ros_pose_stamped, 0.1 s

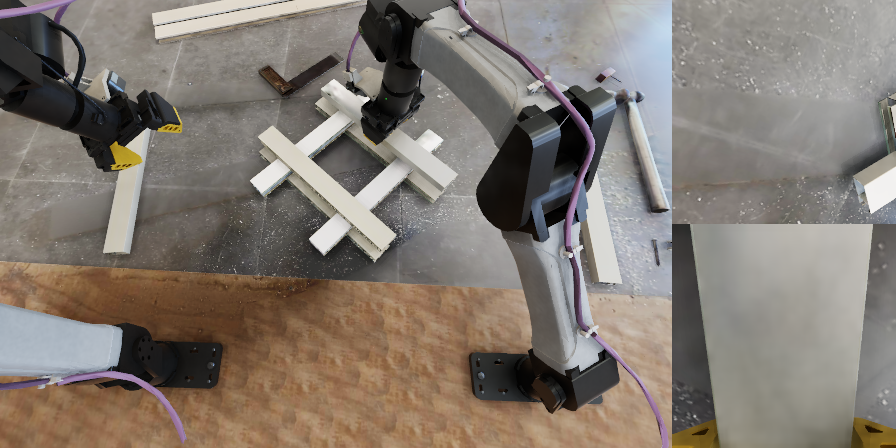R 450 -71 61, 6 5 -100, 71 -70 1, 40. L 362 342 135, 27 -26 -93, 43 -83 36, 89. Camera 61 7 573, 34 3 -94, 3 -100 -2
right_pose: {position: {x: 0.4502, y: -0.0711, z: 0.0614}, orientation: {x: -0.922, y: -0.385, z: -0.035, w: 0.011}}
right_gripper: {position: 0.0401}
left_pose: {position: {x: 0.3617, y: 0.3420, z: 0.1346}, orientation: {x: 0.951, y: 0.243, z: 0.101, w: 0.161}}
left_gripper: {position: 0.0893}

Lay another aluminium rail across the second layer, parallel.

right_pose: {position: {x: 0.4535, y: -0.0640, z: 0.0714}, orientation: {x: -0.918, y: -0.393, z: -0.052, w: 0.027}}
right_gripper: {position: 0.0000}
left_pose: {position: {x: 0.3581, y: 0.4169, z: 0.1297}, orientation: {x: 0.987, y: 0.131, z: 0.056, w: 0.075}}
left_gripper: {position: 0.0903}
